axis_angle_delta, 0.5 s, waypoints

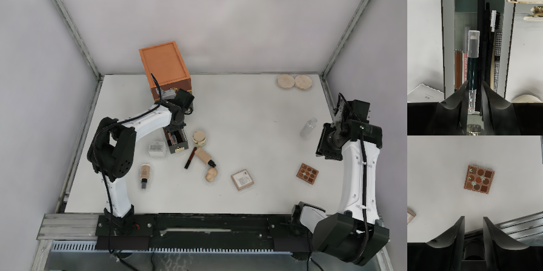R 202 -374 196, 40 -14 -91, -33 -94 0, 23. L 388 158 70, 52 25 -81, 37 -93 -5, 15. Camera -171 12 940, 51 2 -86, 1 -100 -1

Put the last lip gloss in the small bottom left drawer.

right position: 0.0 0.0 0.0; rotation: -0.52 -0.75 -0.41 0.1; gripper: 2.3
left position: -8.3 -7.7 5.2; rotation: -0.18 -0.25 -0.95 38.8; gripper: 2.3
